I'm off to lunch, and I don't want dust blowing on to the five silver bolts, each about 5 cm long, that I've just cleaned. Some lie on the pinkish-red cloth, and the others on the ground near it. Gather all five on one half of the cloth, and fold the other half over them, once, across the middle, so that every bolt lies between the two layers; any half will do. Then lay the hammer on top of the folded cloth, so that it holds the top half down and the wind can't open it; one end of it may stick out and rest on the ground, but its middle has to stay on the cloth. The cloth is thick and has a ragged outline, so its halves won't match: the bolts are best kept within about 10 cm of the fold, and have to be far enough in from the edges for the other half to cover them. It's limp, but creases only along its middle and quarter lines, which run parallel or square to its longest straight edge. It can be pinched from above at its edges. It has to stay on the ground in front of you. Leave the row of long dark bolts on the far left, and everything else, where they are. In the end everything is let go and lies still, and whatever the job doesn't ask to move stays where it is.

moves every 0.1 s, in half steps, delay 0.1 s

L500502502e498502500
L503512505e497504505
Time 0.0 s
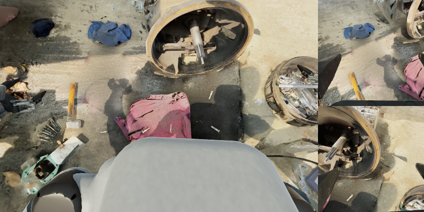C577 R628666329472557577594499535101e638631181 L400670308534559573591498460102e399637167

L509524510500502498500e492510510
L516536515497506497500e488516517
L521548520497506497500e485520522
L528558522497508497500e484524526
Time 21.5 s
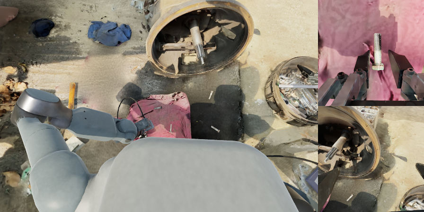C577 R628666329472557577594499535101e638631181 L485800284523597511546499411019e405661283

L503500505502500500489
L503500503502500500489
L503500503502500500489
L502488501e502490510
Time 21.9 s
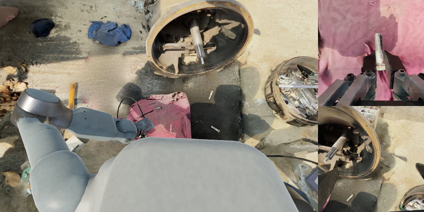C577 R628666329472557577594499535101e638631181 L485800284523597512547500411012e405661283

L502476501e496482511
L502468501
L499474502
L496476501
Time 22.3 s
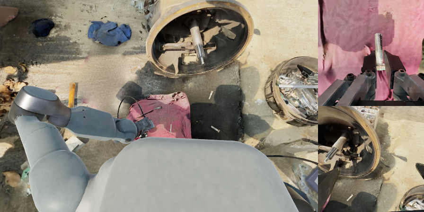C577 R628666329472557577594499535101e638631181 L485795284523596513546500411012e404659284

L498472500
L498468500
L498478500
L499490502
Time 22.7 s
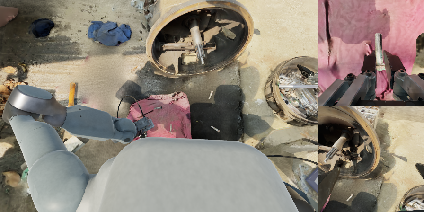C577 R628666329472557577594499535101e638631181 L485790284523596512546500411012e402656284

L497498503e504492509
L497498503e504494509
hold
hold
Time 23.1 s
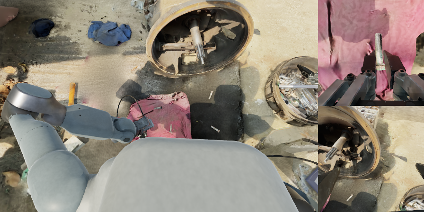C577 R628666329472557577594499535101e638631181 L485790284523596512546500411012e403655285

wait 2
L504502507e503498505
L514504525499508496490e511496512
L524506550501516494490e518492523
L527508580505522495490e525490529
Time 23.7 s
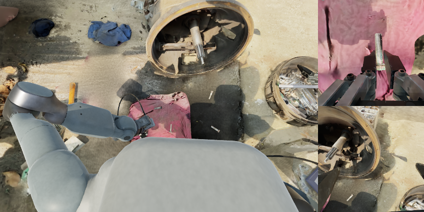C577 R628666329472557577594499535101e638631181 L487790286526596511543498410012e404655287

L530508594505528495490e533488535
L524504603505530497490e536484539
L514500610504530501490e538480540
L506494605503530503490e540478538
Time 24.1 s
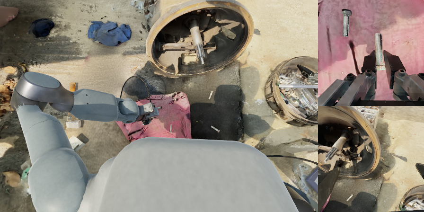C577 R628666329472557577594499535101e638631181 L493791303531595506523499403012e410652293

L497490601502526508490e537476536
L490488589502522508490e532478529
L489488568502516508490e524482521
L490492544501510506490e515488513
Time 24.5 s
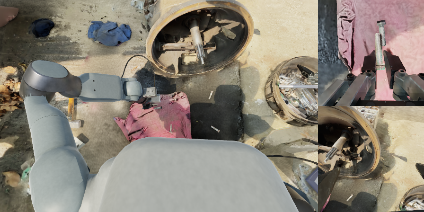C577 R628666329472557577594499535101e638631181 L493789321527596500503500400012e417648300

L496496519e508496506
L497498507
hold
hold
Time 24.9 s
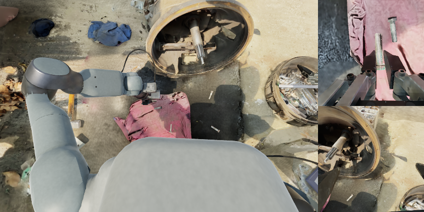C577 R628666329472557577594499535101e638631181 L493788323526597500501500400012e419647301

hold
L500512502
L500524502
L500528498
L499528496
L499526496
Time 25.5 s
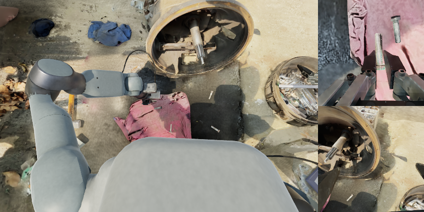C577 R628666329472557577594499535101e638631181 L493792324526597501501500400012e420649301

L499526494
L499524496
L499518496
L499514496
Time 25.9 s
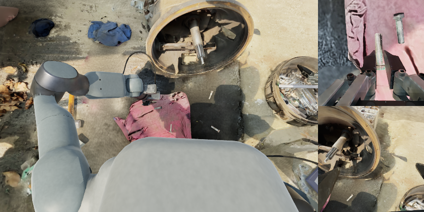C577 R628666329472557577594499535101e638631181 L493796324526597501501500400012e422652301

L499510496498500500514
L499506494498500500511
L501502496500500500509
L501502496
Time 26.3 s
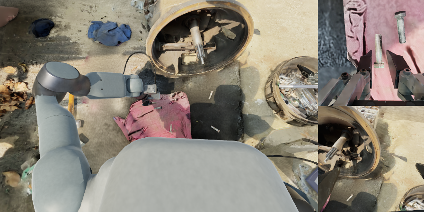C577 R628666329472557577594499535101e638631181 L493797324526597500501500400021e423653301

L499502496
L499502496
L499502496
L499492496
L500482498
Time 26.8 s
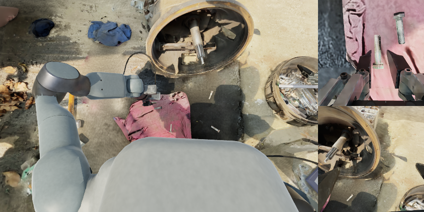C577 R628666329472557577594499535101e638631181 L493797323526597500501500400022e422652301

L499474502500500500507
L499470506500500500507
L501472504500500500514
L502472501500500498511
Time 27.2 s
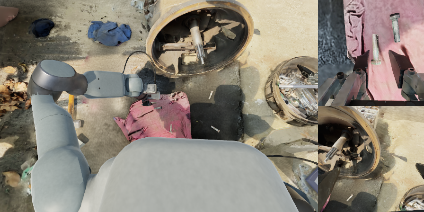C577 R628666329472557577594499535101e638631181 L492793323525597500501500400029e421650301

L500482502500500498507
L501492504
L501496504
L500496502
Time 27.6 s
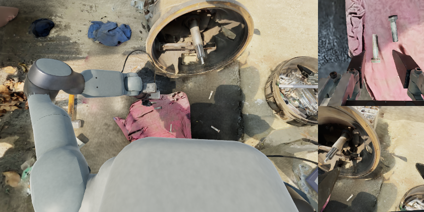C577 R628666329472557577594499535101e638631181 L492791323526597500501499400037e419648301

L501498504
L501498504
L501498504
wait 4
L490498502500496500500e493498497
L460498505500484498500e472490488
